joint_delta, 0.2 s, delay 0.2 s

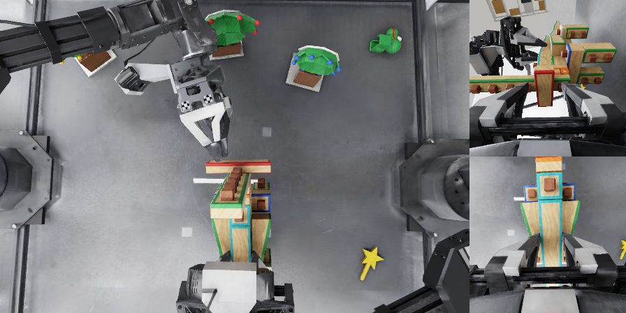R joints 27 32 -30 -29 107 111, -116 -28 190, 54 -7 -84, 3 -99 10, 31. L joints 31 28 -3 -73 98 -143, 46 10 217, -94 -28 -19, 23 -9 -97, 52. Camera -7 -11 712, 9 -1 -100, 2 -100 1

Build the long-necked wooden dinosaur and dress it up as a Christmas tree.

R499383667460377388469 L474410641494468545501
